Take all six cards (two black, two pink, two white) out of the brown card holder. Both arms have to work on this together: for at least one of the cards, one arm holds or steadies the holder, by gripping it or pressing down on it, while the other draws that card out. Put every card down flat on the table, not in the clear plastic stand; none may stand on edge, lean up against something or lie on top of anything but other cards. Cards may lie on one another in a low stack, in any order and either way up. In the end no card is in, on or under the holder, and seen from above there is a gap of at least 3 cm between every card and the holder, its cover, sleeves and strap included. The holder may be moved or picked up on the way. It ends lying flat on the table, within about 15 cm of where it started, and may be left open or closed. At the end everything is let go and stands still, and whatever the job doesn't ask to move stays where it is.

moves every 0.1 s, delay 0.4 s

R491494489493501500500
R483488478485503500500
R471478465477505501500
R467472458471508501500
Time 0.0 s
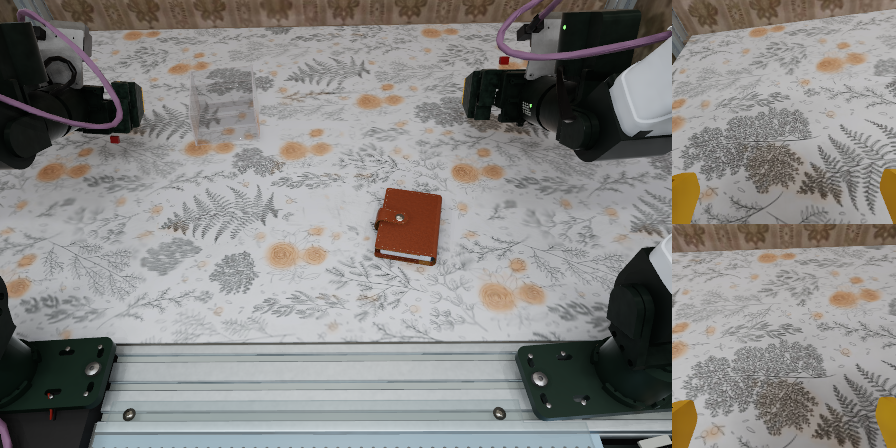C550 R559591390492543590600505506094 L410590390491541591599513504094

R465485443459512500500
R467503427448514498500
R468522415441516495500
R470532408439517493500
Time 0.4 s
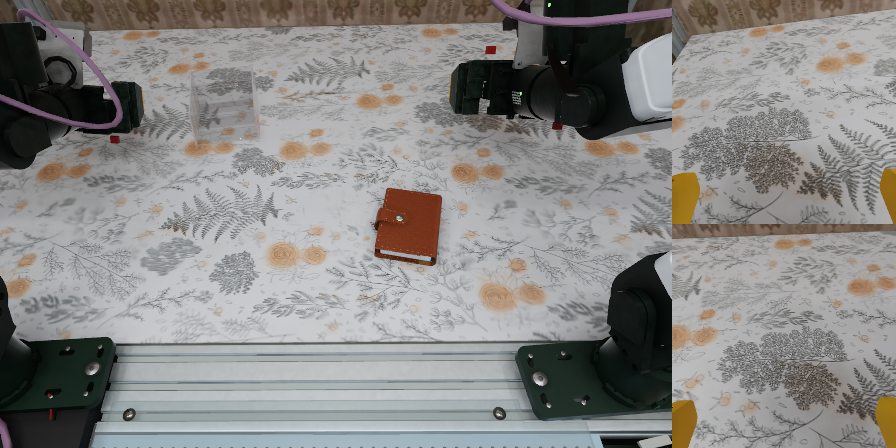C550 R547581384489553584599508508094 L410590390491541591599513504094

R475540410442517492500
R483541415448517492500
R487534428456515494500
R484525439463513496500
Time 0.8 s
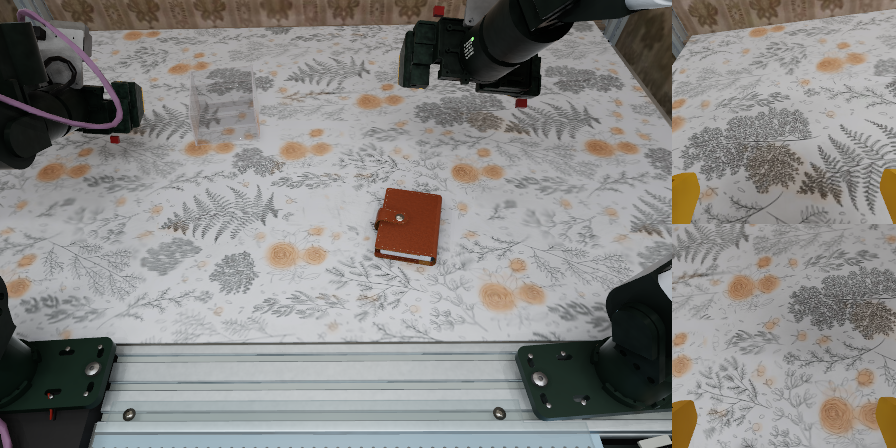C550 R531578371488580559599513501094 L410590390491541591599513504094

R490513458475510497500
R497504472484507498500
R503498482491504498500
R504496487493503497500
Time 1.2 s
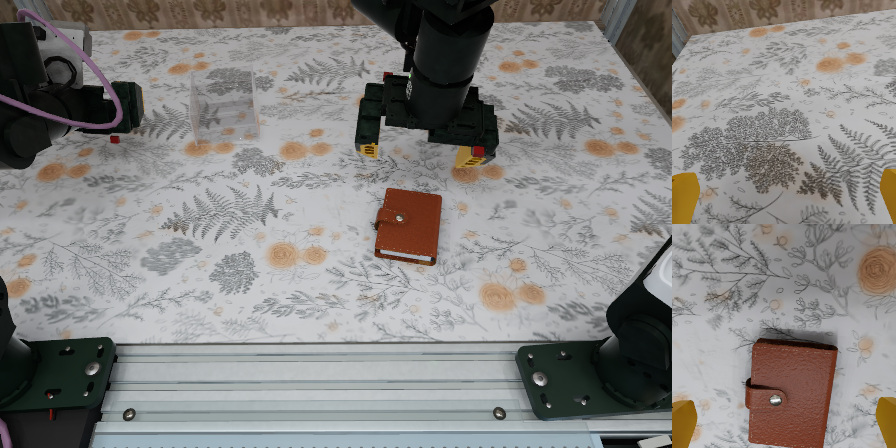C550 R520592348498599513599504485094 L410590390491541591599513504094

R504496489494502497500
R504496490495501497500
R504498491495501497500
R505500492496500497500
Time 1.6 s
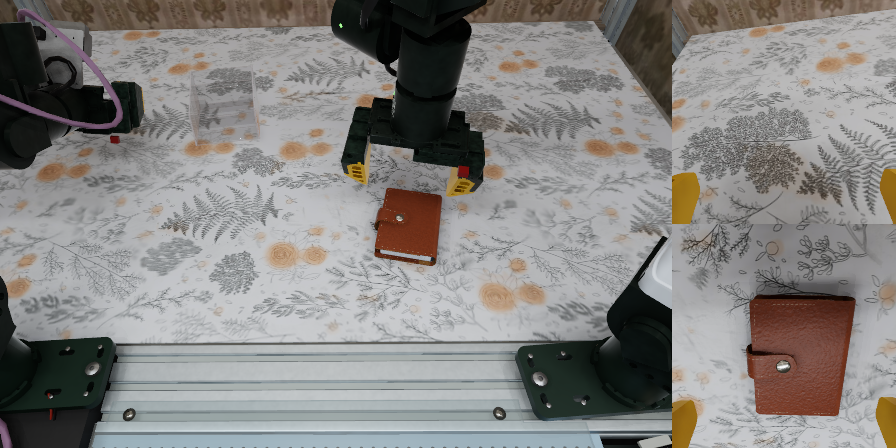C550 R518593344498600505598503480094 L410590390491541591599513504094

R503501494497500498500
R502501497
hold
hold
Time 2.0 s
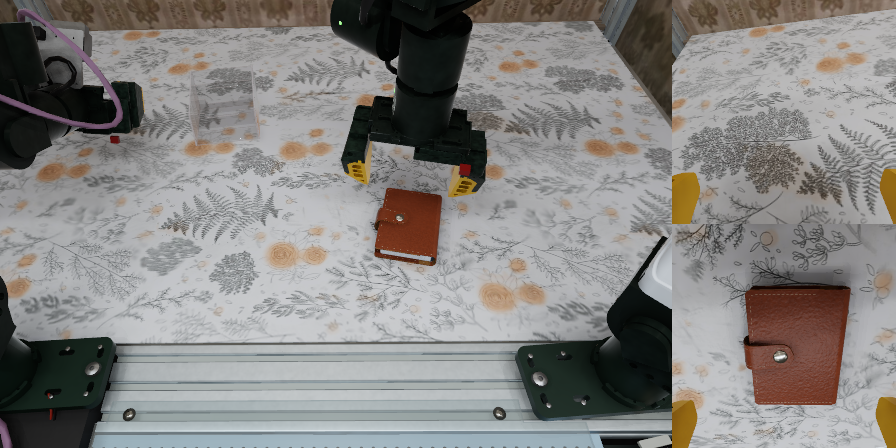C550 R519592342499600501598501479094 L410590390491541591599513504094

hold
hold
R500514502
R501525503
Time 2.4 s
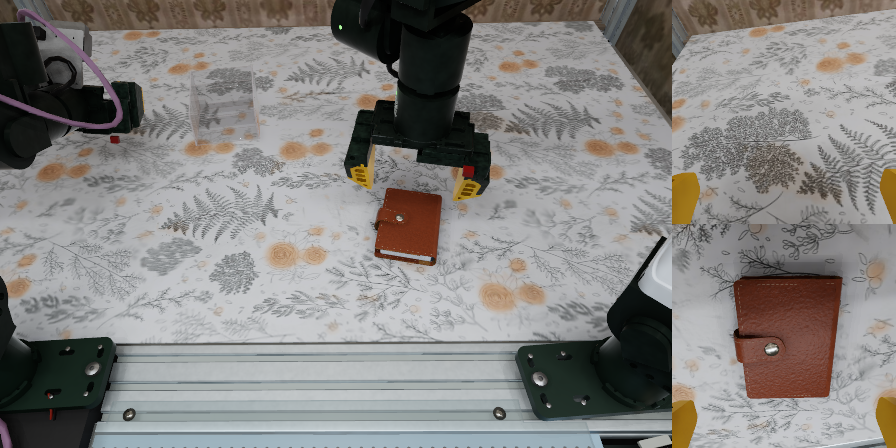C550 R520593341501600499598499479094 L410590390491541591599513504094

R501533503
R501530503
R499525505503499502500
R498521507503499503500
R499520506503500502500
R500519505
R500517504
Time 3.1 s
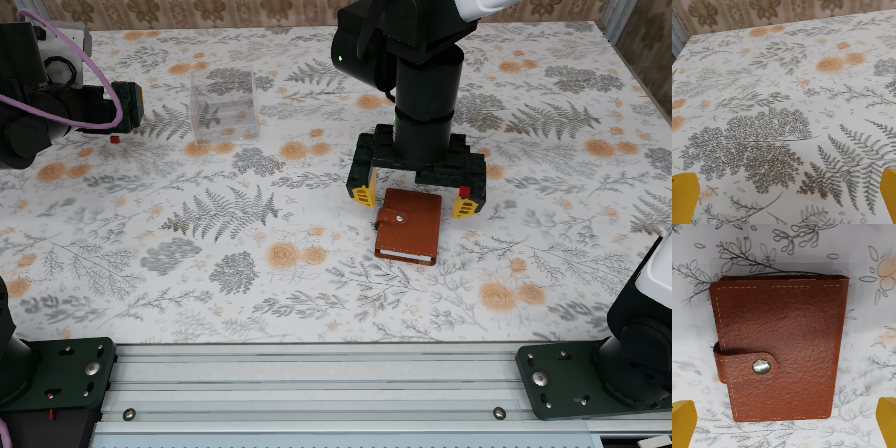C550 R520601341502600498598497479094 L410590390491541591599513504094

R501515504
R501515503
R502515503
R502514502
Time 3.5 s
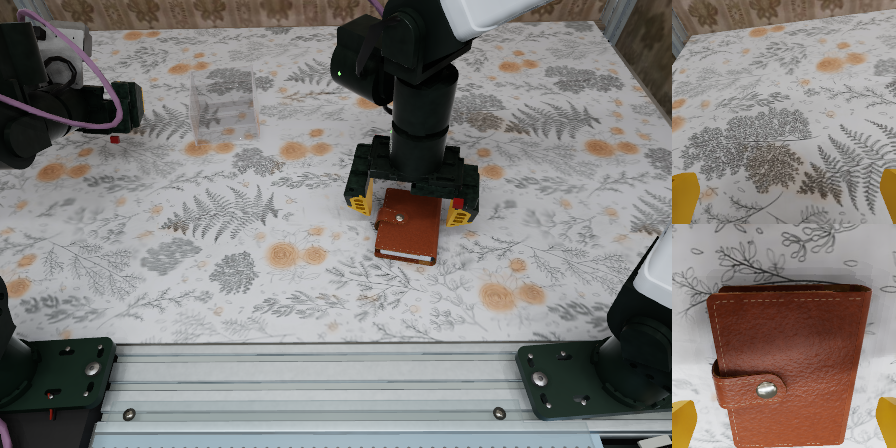C550 R519605341502600498598498479094 L410590390491541591599513504094

R502511503501500501495
R502508502501499501495
R503506502501499501494
R503506501501499501494
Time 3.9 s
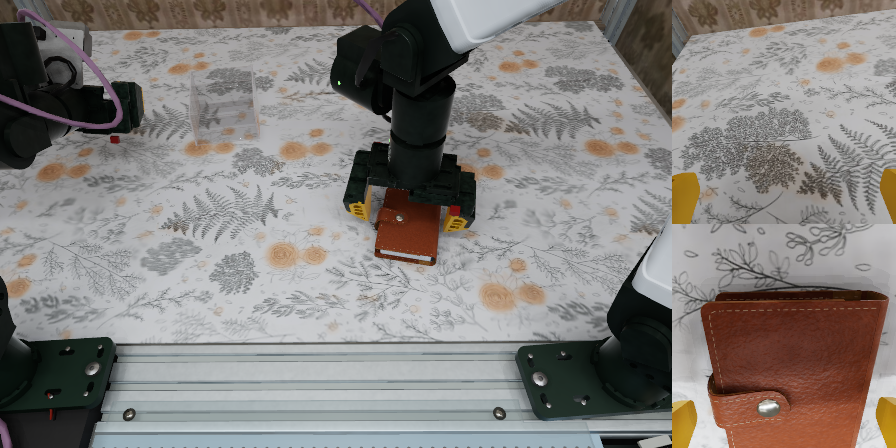C550 R519607341501600499598498479094 L410590390491541591599513504094

R503506501501499500494
R503506501501499500494
R502504501501499500494
R501503502501499500494
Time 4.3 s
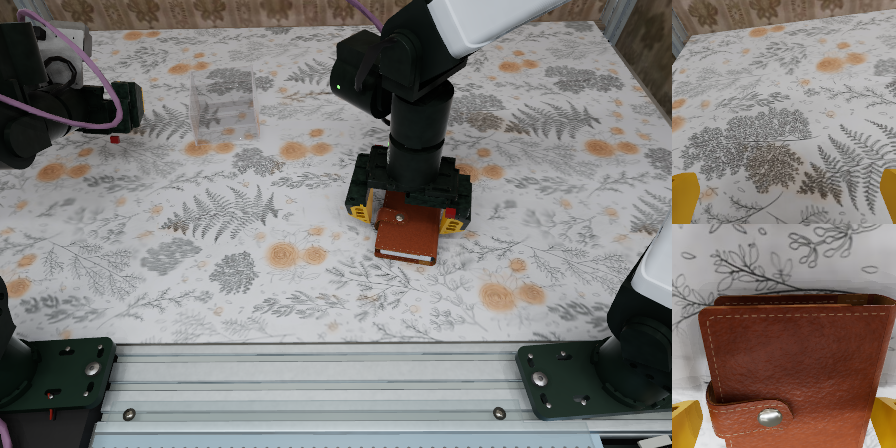C550 R519608342501600499598499479087 L410590390491541591599513504094

R501502502501500500494
R502501501500500500494
R502501501500500500495
R502501500500500500495
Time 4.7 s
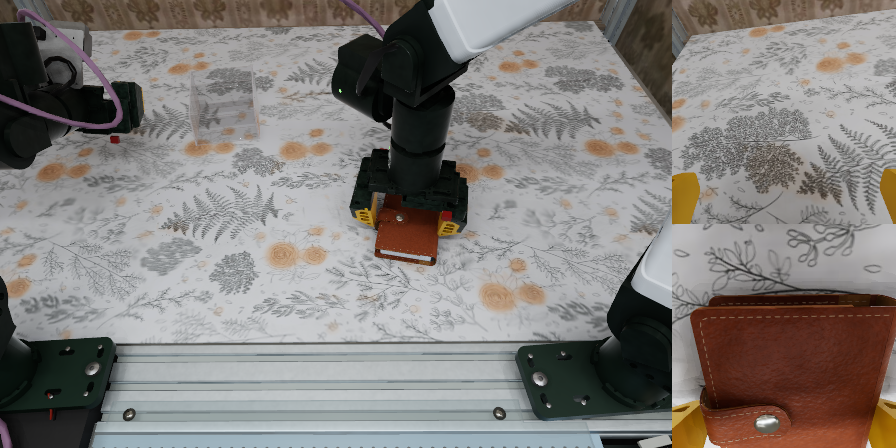C550 R519609341501600499598499479078 L410590390491541591599513504094

R502501500500500500507
hold
hold
hold
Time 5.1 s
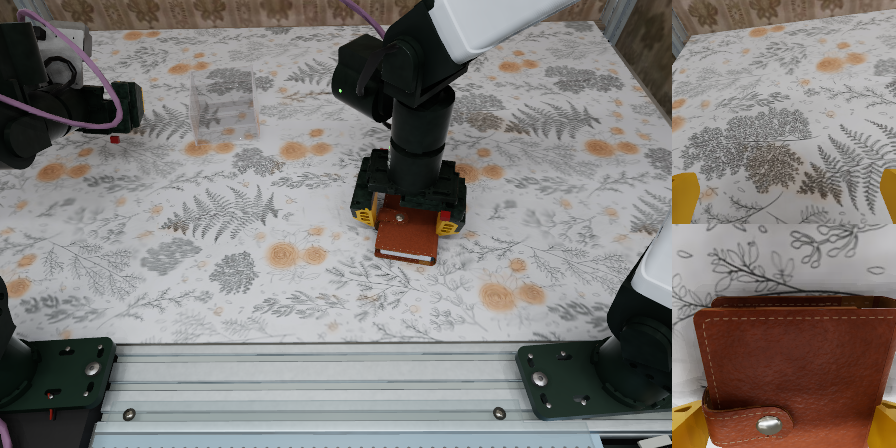C550 R519610341500600499598500479077 L410590390491541591599513504094

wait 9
R505492497499500498500
R508483494497499497500
R484475496498491497500
R459467498499483498500
R432474505501478501500
R420488504502475502500
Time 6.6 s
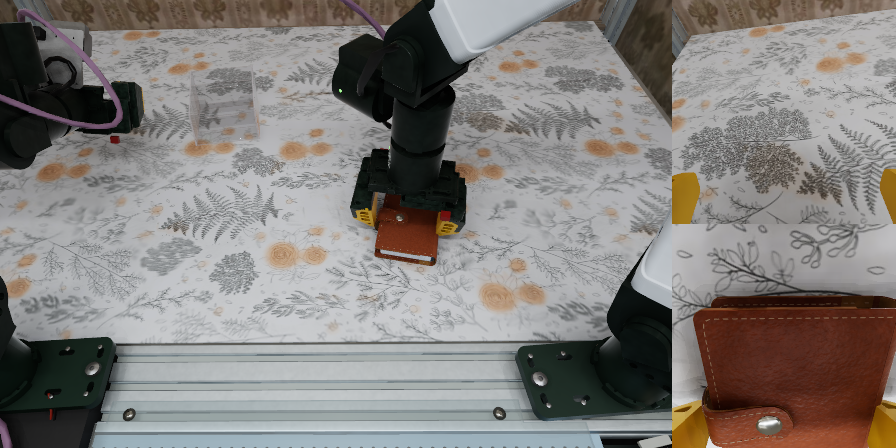C550 R519609341500600499598500480077 L410590390491541591599513504094

R450505499501484500500
R477511497500492499500
R495509497
R497508498501499500500
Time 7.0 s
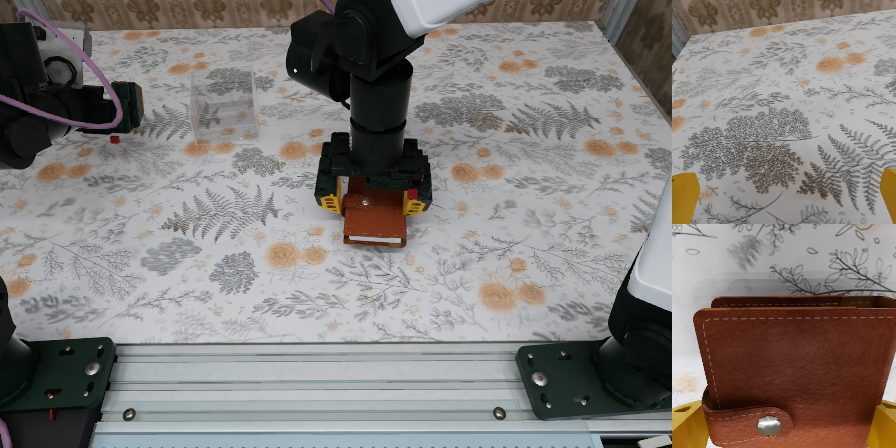C550 R501604344498600501600502499077 L410590390491541591599513504094

R499508498500500499500
R499507497
R498503499
R497502499
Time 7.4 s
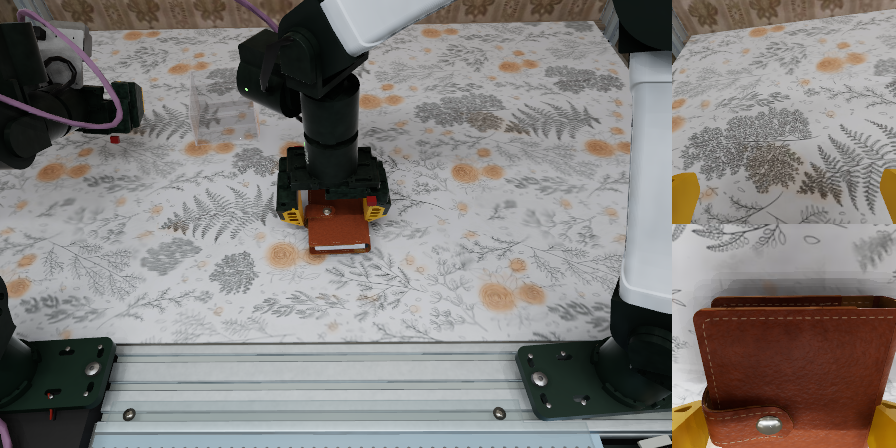C550 R496608343499600500600501505077 L410590390491541591599513504094

R498502499
R498502498
R498502498
R498502498
R499502499
R499502499
R499502499
R499502499
R499502499
R499502499
R499502499
R499502499
R499502499
R499502499
R500502499499500499517 L514496486499507500460
R499502499499500499517 L528491473498514500460
R500480499500500500511 L544486457496523501465
R500455500 L557482450496529501486
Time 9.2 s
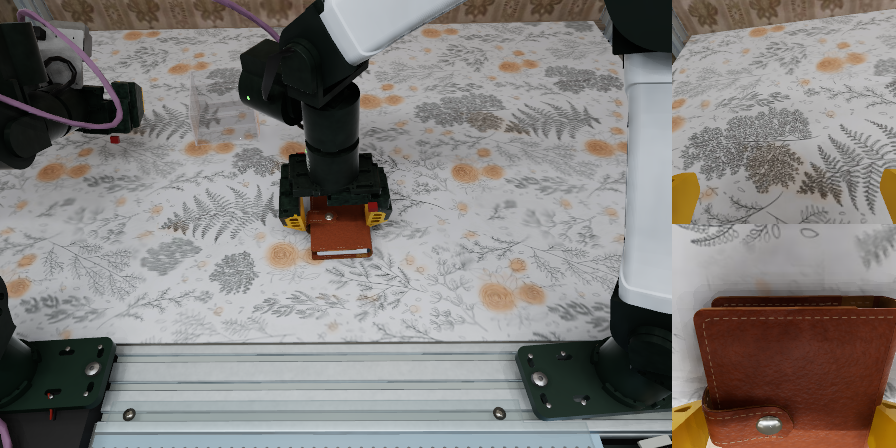C550 R497610343500600500600500506077 L410590390491541591599513504094

R502454500500500506500 L568489441492536502493
R503457502500501512500 L575500433488540503500
R509466501499501520500 L583513428484545504500
R513475500498500526500 L587522426482548506500
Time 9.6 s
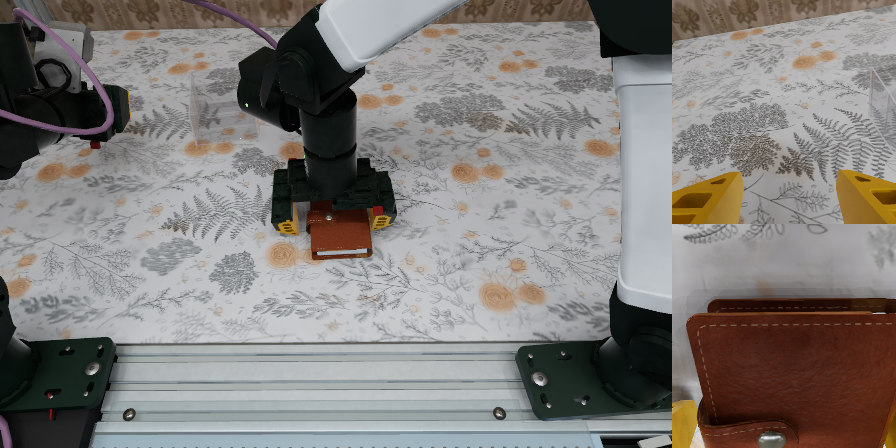C550 R496611342502600499600498506093 L417585382502540592599513492045

R510482503499499531460 L587534432481550507500
R501482506501498535460 L584535441483550507500
R492482508503496535460 L579531457488547504500
R488481510504496533460 L577526470492545501500
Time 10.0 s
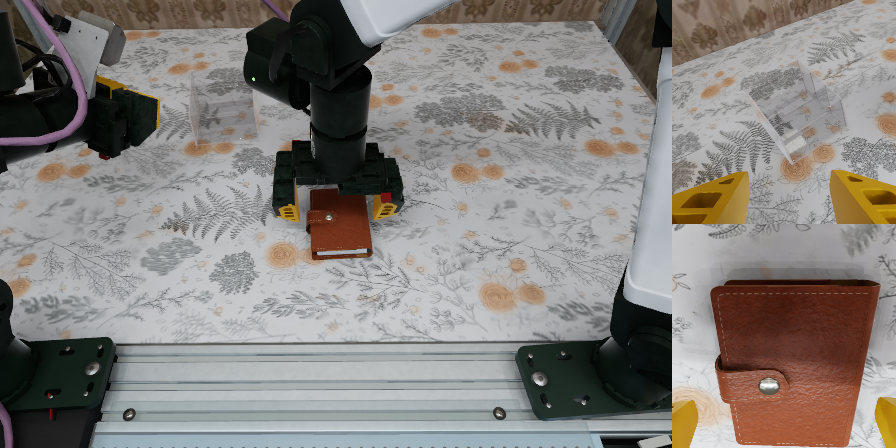C550 R499605341494600499600506504093 L441578365537541583588514454041

R484479511505495526460 L573514483498541496500
R484477510505495519474 L571503493503538491500
R486477509506496513492 L566496499506534489500
R489479508505497511500 L559498498505531489500
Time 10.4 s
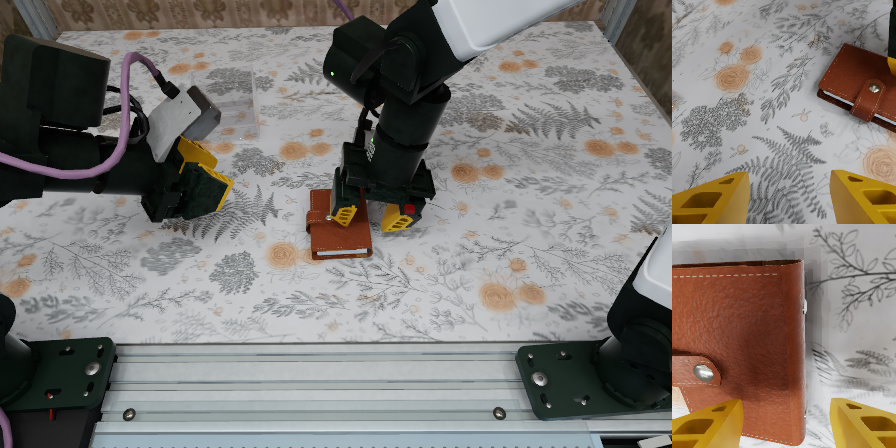C550 R506607340472596494596528499035 L466594346565562544553504415041

R492480507505497509500 L541493498505522490500
R493481505504497508500 L526489497504515492500
R495483505504498507500 L515486497504509493500
R497488504503499505500 L512487498503507494500
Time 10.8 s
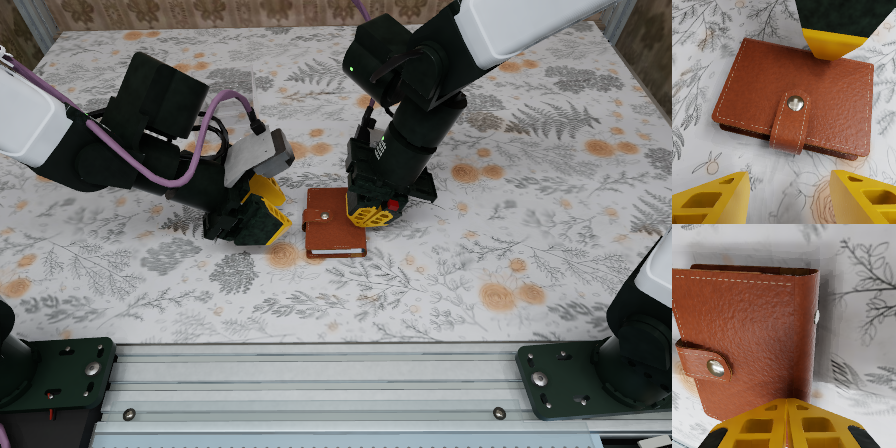C550 R504606341461592494592539501000 L483604342574565514522496403041

R498494503 L511489499503506495500
L511489499502505495500
L509491500502504496500
L506495499501503498500
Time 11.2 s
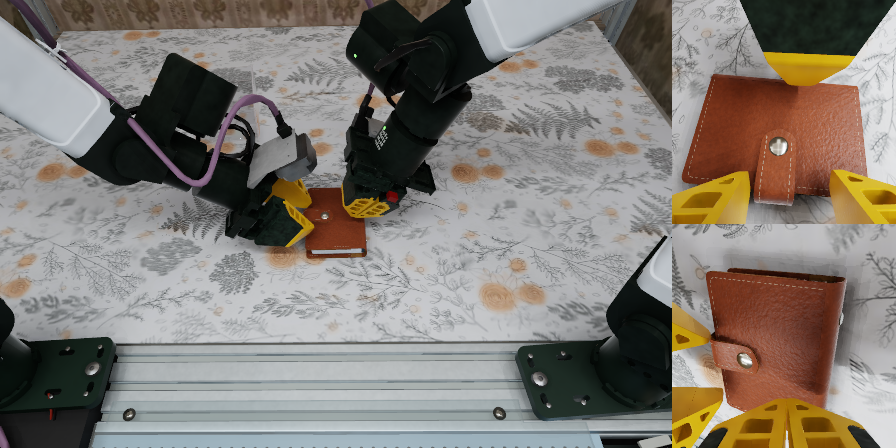C550 R502602342456590496589545504000 L489604342578562506511497401041

L502498499
hold
L499502499
L499503499
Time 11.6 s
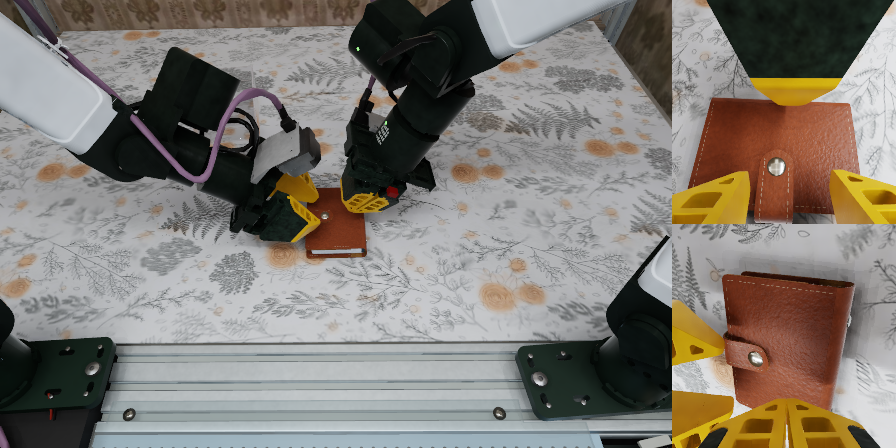C550 R502601342454589497589546505000 L491602342580559505507498400041

L499502500
L499502500
L499502500
L499503499
L498503499
L498502499
L498502499
L499502499
L499501500
hold
R498505502 L500505505500502500500
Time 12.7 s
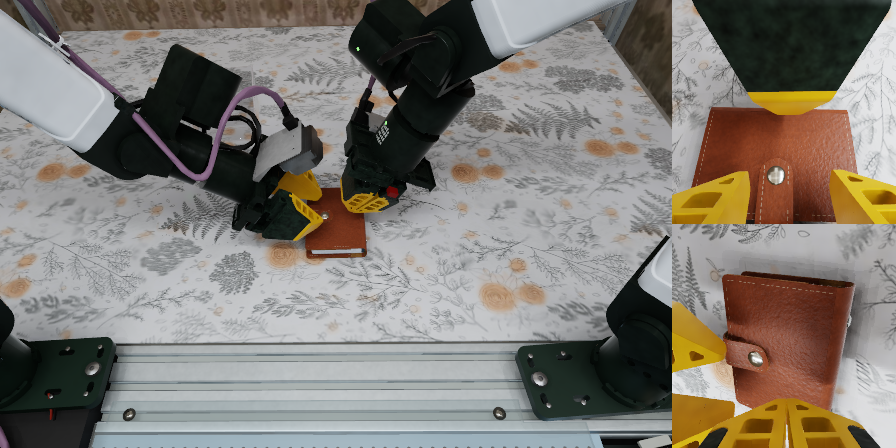C550 R502601342454589497589546505000 L492601342581559504505499400041

R495510503500502500500 L502508509500505500500
R492515505499503499500 L502512509500505500500
R492518504499504499500 L501512506501504499500
R495515503499504498500 L498508503
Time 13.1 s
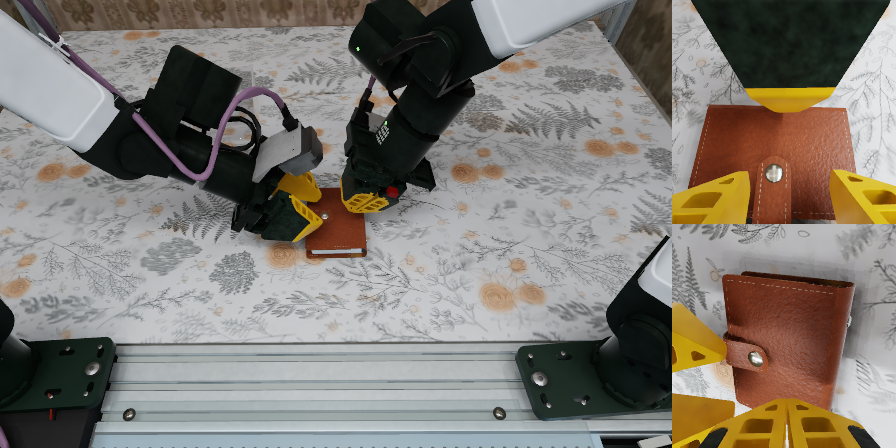C550 R502601343454589497589546505000 L492602341581559503505498400041

R496512502500503499500 L498504503
R498513500 L497504502
R500517498 L497504502
R501519496499501497500 L496504502
